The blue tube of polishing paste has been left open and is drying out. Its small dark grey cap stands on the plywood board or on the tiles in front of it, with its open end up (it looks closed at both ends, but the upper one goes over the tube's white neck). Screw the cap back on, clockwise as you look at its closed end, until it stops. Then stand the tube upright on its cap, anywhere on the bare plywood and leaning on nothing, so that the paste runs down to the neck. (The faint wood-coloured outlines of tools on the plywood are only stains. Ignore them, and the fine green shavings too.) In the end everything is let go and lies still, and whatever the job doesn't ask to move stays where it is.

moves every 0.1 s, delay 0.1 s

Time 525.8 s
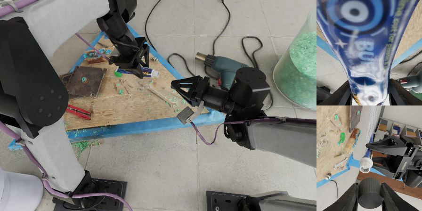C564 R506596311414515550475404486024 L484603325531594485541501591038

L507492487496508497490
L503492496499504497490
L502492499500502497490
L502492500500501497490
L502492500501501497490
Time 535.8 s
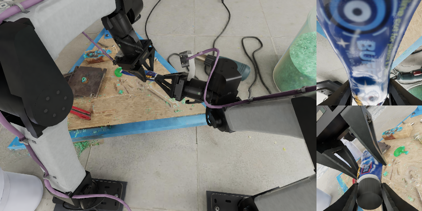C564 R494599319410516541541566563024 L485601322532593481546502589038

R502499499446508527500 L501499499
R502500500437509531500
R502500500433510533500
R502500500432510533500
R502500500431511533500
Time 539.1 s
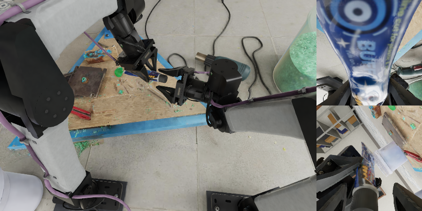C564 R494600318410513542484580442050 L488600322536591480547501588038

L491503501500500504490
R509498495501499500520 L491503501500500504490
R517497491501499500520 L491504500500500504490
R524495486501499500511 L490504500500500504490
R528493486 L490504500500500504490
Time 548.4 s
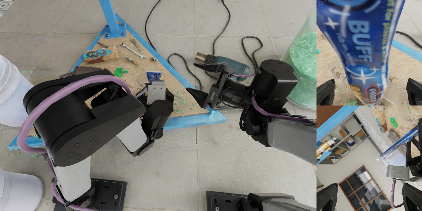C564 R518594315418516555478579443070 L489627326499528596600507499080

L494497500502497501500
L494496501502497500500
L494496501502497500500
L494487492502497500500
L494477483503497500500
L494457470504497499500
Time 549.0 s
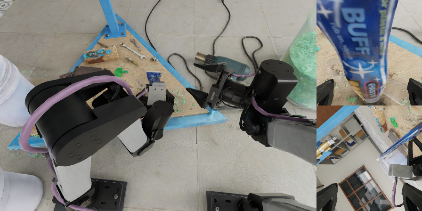C564 R518594315418516555478579443070 L489627324500530596600509497080

L493441464506495497500
L489446469505493497500
L485463476503491499500
L479490487500490504500
L479502494499491505500
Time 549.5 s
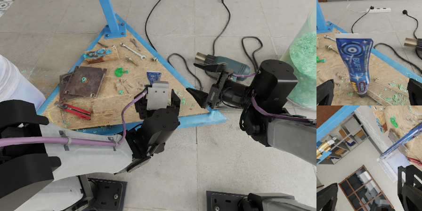C564 R518594315418516555478579443070 L493608313505524597600502495080

L482502498500492504500
L485497500502493501500
L487494501503494500500
L488493501503494499500
L489493501503494499500
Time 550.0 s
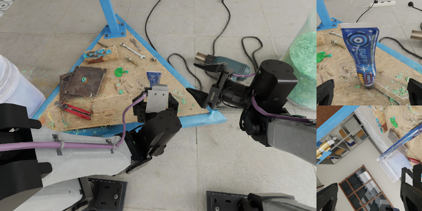C564 R518594315418516555478579443070 L491610312501527596600507497080

L489492501503494499500
L489491501504494498500
L490490502504494498500
L490490502504494498500
L490490502504495498500
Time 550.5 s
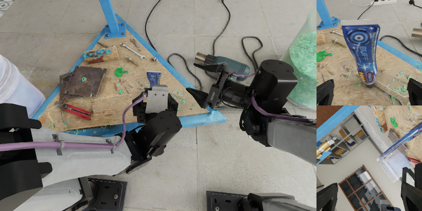C564 R518594315418516555478579443070 L490611311500528596600508497080

L490489502505495497500
L490489502505495497500
L490489502505495497500
L491489502504494497500
L491489502504495497500
L492490502504495498500
L492491502504496498500
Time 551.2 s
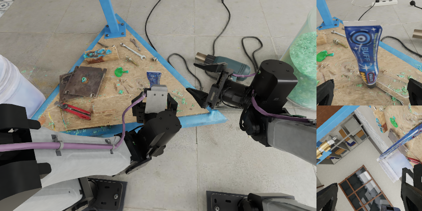C564 R518594315418516555478579443070 L490610311500527596600508498080

L492492502503496498500
L493492502503496498500
L493492502503496498500
L493492502503496498500
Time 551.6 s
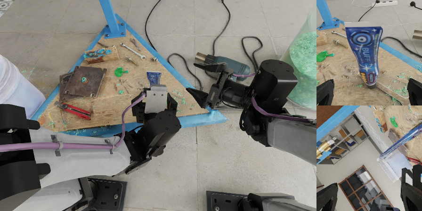C564 R518594315418516555478579443070 L490610311500527596600508498080

done
